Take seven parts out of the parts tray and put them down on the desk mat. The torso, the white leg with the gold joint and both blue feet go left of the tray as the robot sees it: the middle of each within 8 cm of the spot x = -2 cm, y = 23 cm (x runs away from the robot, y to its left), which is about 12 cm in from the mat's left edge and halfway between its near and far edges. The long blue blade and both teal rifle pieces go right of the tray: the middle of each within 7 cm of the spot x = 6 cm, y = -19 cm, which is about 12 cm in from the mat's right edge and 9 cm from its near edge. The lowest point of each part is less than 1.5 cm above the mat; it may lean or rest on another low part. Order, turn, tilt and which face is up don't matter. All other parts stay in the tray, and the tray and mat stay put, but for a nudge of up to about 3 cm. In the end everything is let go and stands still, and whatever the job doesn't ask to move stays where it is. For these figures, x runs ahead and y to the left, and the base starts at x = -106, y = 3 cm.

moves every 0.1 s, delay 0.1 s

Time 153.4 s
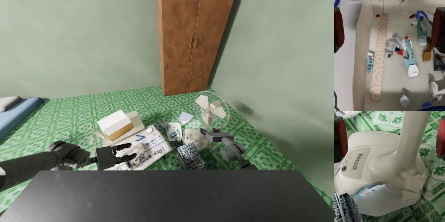C545 R604711389503568573600498498106e607634239 L411729345566559547558500419106e374606294 E500545

L499514499
L500513499
L501509496
L504505494
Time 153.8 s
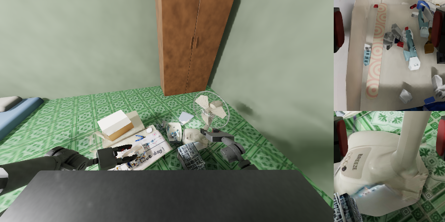C545 R604710389503568573600498498106e607634239 L411735345566559547558500419106e373610290 E500545

L506503493
L507501494500501500500
L507500494
L507499494500501500500
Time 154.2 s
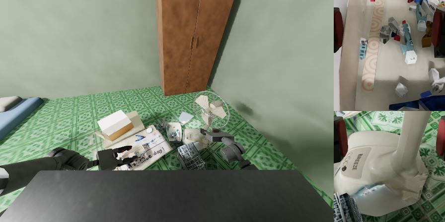C545 R604710389503568573600498498106e607634239 L411736342565560547558500419106e374611289 E500545

L508499494
L508500494500502500500
L509500494
L508499495
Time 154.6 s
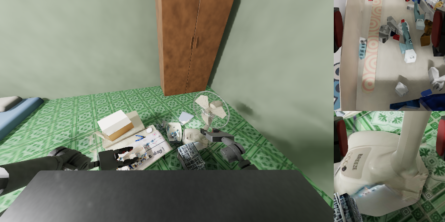C545 R604710389503568573600498498106e607634239 L414736339566560546557500418106e376611290 E500545

L503497500
L497496505
L498491504
L500487502
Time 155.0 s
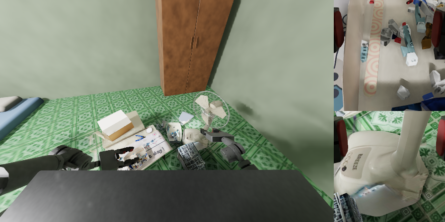C545 R604710389503568573600498498106e607634239 L416735339566560545556500417106e377610292 E500545

L501488502
L502488501
L502486500
L503485500
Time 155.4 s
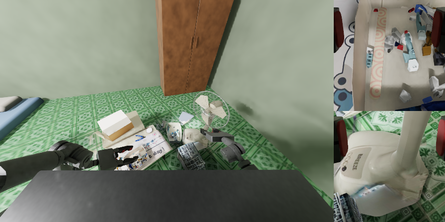C545 R604711389503568573600498498106e607634239 L415730340566560545557500418106e378606295 E500545

L502489500
L503495499500499500500
L505498498500497500500
L505498497500496500500
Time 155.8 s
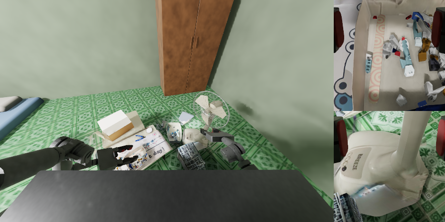C545 R611708391502568573600498500106e617632241 L425724338565560547558500419106e388600297 E500545

L505498497500496500500
L504499499500496500500
L504499499500497499500
L503498498500497499500
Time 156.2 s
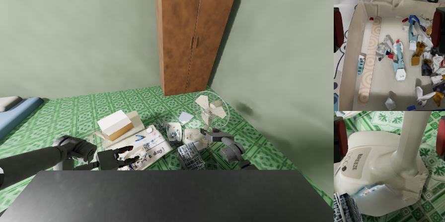C545 R611708391502568573600498500106e617632241 L427724337562560550563500422106e391600298 E500545

L502499498
L502500499500498500500
L503500498500497500500
L503499498500497500500
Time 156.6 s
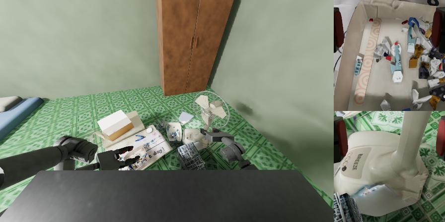C545 R611708391502568573600498500106e617632241 L428724336561560553566500425106e392600298 E500545

L503499499
L503500499500498500500
L503500498500497500500
L504500498500497500500
